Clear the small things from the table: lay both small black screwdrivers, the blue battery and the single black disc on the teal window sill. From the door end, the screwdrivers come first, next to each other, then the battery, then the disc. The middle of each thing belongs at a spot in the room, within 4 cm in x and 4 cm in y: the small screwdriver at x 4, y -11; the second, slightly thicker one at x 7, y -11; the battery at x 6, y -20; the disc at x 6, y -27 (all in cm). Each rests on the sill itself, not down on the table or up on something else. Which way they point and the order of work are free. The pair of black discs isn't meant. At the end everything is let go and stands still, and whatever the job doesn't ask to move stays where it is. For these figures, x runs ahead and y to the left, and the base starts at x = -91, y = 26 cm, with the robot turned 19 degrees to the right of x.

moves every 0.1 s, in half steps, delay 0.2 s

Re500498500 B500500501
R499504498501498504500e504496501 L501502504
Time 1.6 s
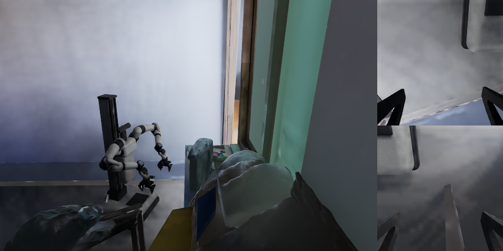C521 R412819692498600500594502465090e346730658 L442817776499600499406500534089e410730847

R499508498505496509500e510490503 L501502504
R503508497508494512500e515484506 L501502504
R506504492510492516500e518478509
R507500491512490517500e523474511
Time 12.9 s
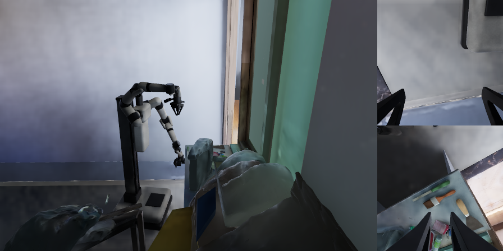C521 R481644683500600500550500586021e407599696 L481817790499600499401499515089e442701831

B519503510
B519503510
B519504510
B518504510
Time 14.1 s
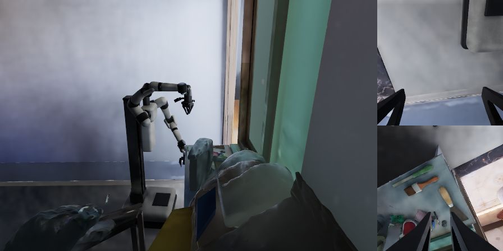C521 R501644690500600500545500589021e426599698 L494817796499600499400499509089e452701835

B519503509
B519503510
B519503510
B519503510
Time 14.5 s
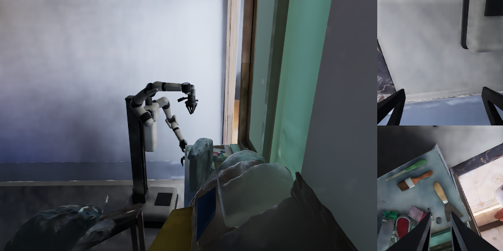C521 R507644692500600500543500590021e432599698 L498817798499600499400499507089e455701836

B519503509
B519503509
B519503510
B519503510
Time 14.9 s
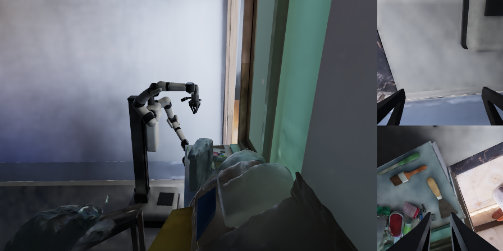C521 R513644694500600500541500591021e438599699 L502817800499600499400499505089e458701838

B519504510
B519504510
B519503509
B519502506
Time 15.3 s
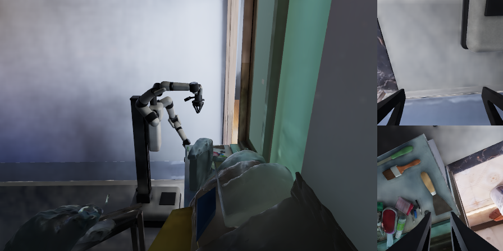C521 R520644697500600500539500592021e444599700 L506817803499600499400499503089e462701839

B519501504
B519501502
B519501501
B519501500
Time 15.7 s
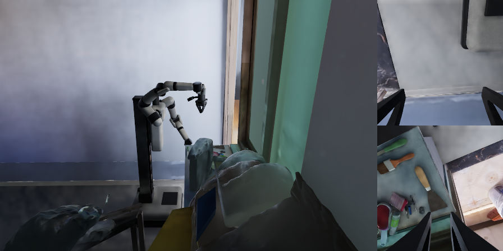C521 R525644699500600500538500593021e450599701 L510817804499600499400499502089e466701840

B519501500
B519501500
B520500500
B520500500
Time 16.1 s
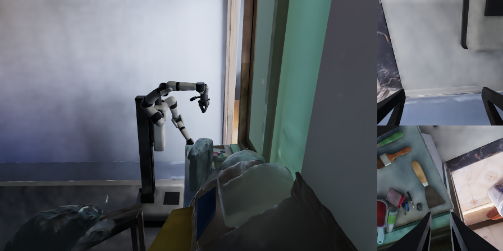C521 R530644699500600500538500593021e455599701 L515817804499600499400499502089e470701840

B520500500
B520501500
B519501500
B519501500
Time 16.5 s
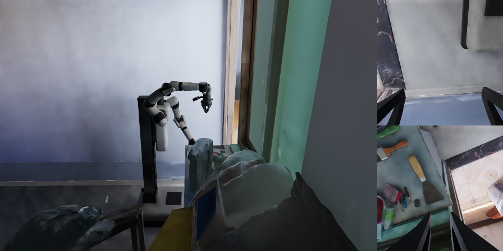C521 R535644699500600500538500593021e460599701 L520817804499600499400499502089e476701840

B519500500
B519500500
B519500500
B519501500
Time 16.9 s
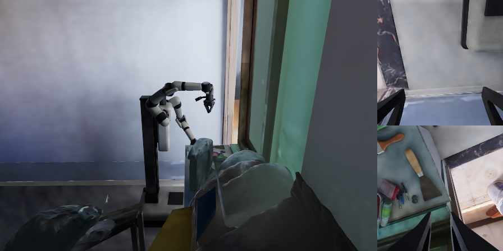C521 R540644699500600500538500593021e465599701 L525817804499600499400499502089e480701840

B519501500
B520501500
B520500500
B520500500
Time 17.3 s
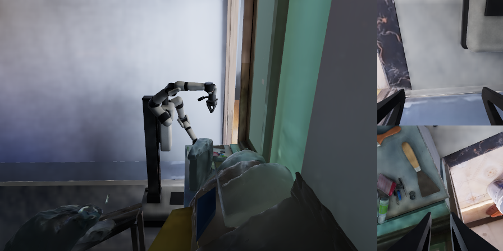C521 R545644699500600500538500593021e470599701 L530817804499600499400499502089e485701840

B520500500
B519501500
B519501500
B519501500
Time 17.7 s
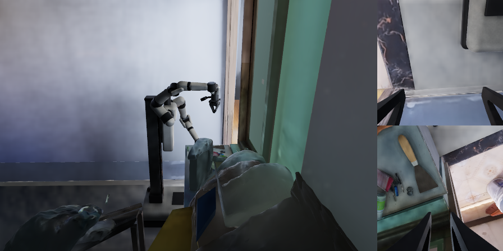C521 R550644699500600500538500593021e475599701 L535817804499600499400499502089e490701840

B519500500
B519500500
B520500500
B520501500
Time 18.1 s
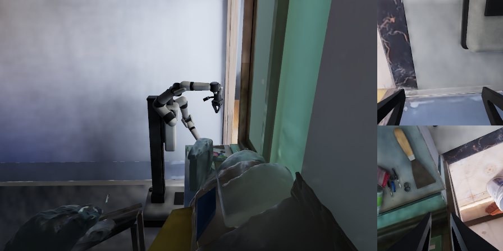C521 R555644699500600500538500593021e480599701 L540817804499600499400499502089e495701840

B520501500
B519501500
B519500500
B519500500
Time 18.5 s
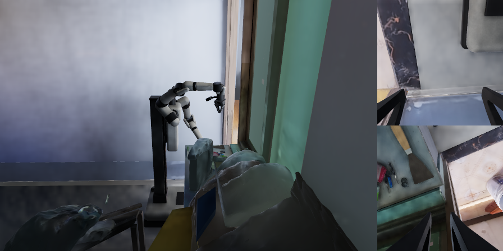C521 R560644699500600500538500593021e485599701 L545817804499600499400499502089e500701840

B519500500
B515501500
B510501500
hold
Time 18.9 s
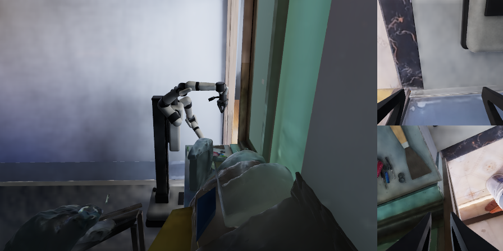C521 R565644699500600500538500593021e489599701 L550817804499600499400499502089e505701840

hold
hold
hold
R498500500e500498498
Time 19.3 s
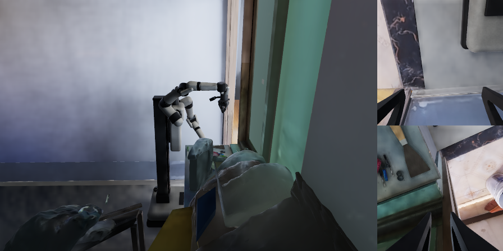C521 R566644699500600500538500593021e491599701 L551817804499600499400499502089e506701840

R498506496e500500496
R496512492502502502500e500500492
R494520490504502504500e500502488
R492530484502502506500e500504484
R492540480502504506500e500506482
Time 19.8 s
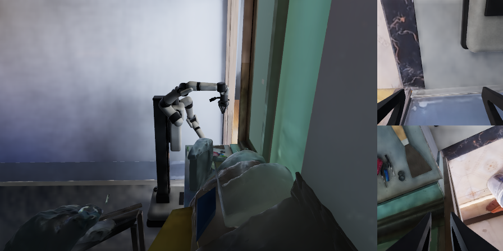C521 R566645697499600499539501592021e491600700 L551817804499600499400499502089e506701840

R490544478504504506500e500506480
R488546474504504506500e498508478
R486550472502502506500e498508476
R484554472502502506500e496510474
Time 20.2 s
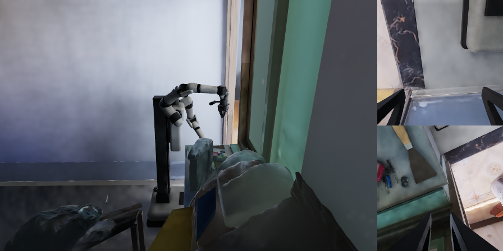C521 R564654693496600500540502591021e491601697 L551817804499600499400499502089e506701840

R482558470504504506500e496510472
R480560466504504504500e494512472
R480560464e494512470
R480558466502500502500e492512470
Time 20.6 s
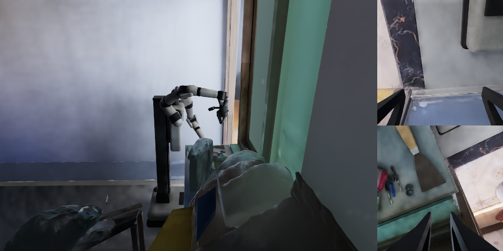C521 R561665687492600501542502591021e490603692 L551817804499600499400499502089e506701840

R478556466e494514470
R478558464502498502500e492514470
R478556464e492514470
R478554464502496500500e490514472
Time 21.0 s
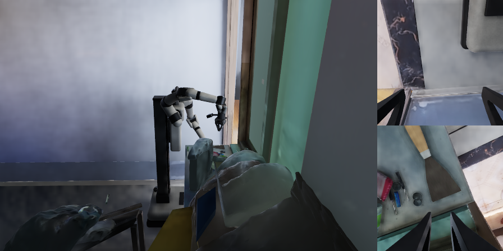C521 R557677680491600501541503591021e488606687 L551817804499600499400499502089e506701840

R478550464500494498500e488514474
R480546466500494498500e486514474
R482542470502494496500e486514476
R482540470502492496500e486514476
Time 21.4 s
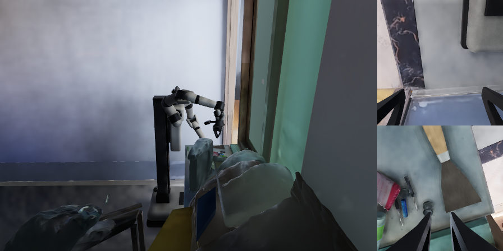C521 R553687672492600500537503593021e486609682 L551817804499600499400499502089e506701840

R482536470502492496500e486512478
R484530474502492496500e488512480
R484528476502492496500e486510482
R486524478502492496500e488510484
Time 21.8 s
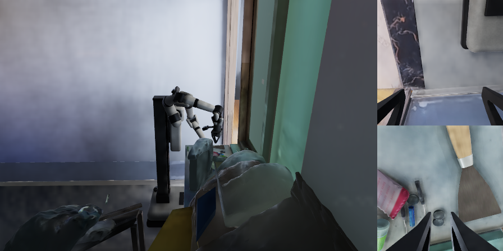C521 R550694666495600499531502595021e484612677 L551817804499600499400499502089e506701840

R488520480500490498500e488510486
R490516484500490498500e490508486
R490514488502492498500e490506488
R490512488502494498500e490504490
